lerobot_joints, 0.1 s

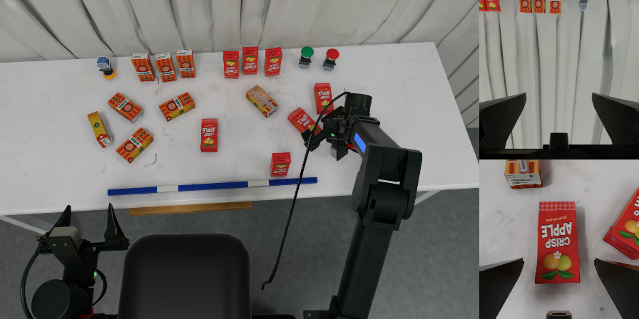R joints -10 140 94 -17 -26 139, 543 -277 38, 48 36 -80, 59 -81 -1, 79. L joints 2 0 0 -1 0 -1, 244 256 253, 100 2 -2, -2 100 -4, 84. Camera 61 -48 927, 39 -1 -92, -2 -100 0
{"right_j1.pos": -10.3, "right_j2.pos": 140.4, "right_j3.pos": 94.4, "right_j4.pos": -17.1, "right_j5.pos": -26.2, "right_j6.pos": 139.1, "right_grip.pos": 95, "left_j1.pos": 2.5, "left_j2.pos": 0.5, "left_j3.pos": -0.2, "left_j4.pos": -0.8, "left_j5.pos": 0.5, "left_j6.pos": -1.1, "left_grip.pos": 100}

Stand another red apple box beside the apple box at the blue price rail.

{"right_j1.pos": -10.3, "right_j2.pos": 142.0, "right_j3.pos": 93.9, "right_j4.pos": -15.0, "right_j5.pos": -26.4, "right_j6.pos": 138.8, "right_grip.pos": 96, "left_j1.pos": 2.5, "left_j2.pos": 0.5, "left_j3.pos": -0.2, "left_j4.pos": -0.8, "left_j5.pos": 0.5, "left_j6.pos": -1.1, "left_grip.pos": 100}
